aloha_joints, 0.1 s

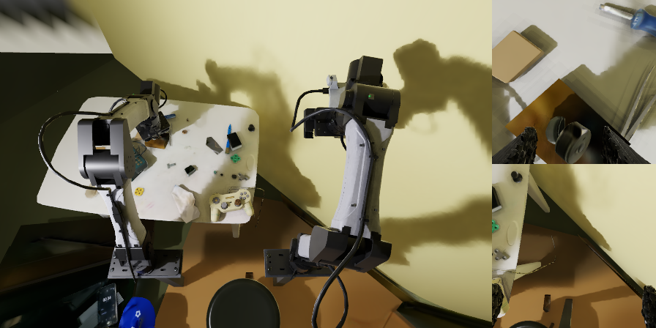R joints -12 77 99 -84 -7 -11, 278 -265 312, 47 3 -88, 1 -100 -3, 94. L joints 0 119 85 -40 -11 -33, 451 265 42, 27 19 -94, 56 -83 0, 46. Camera -137 -45 862, 49 -3 -87, -1 -100 3
[0.006, 2.068, 1.490, -0.705, -0.189, -0.573, 0.48, -0.216, 1.349, 1.724, -1.469, -0.125, -0.192, 1.00]

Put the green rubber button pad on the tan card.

[-0.018, 1.945, 1.469, -0.730, -0.199, -0.597, 0.49, -0.216, 1.349, 1.724, -1.469, -0.125, -0.192, 1.00]
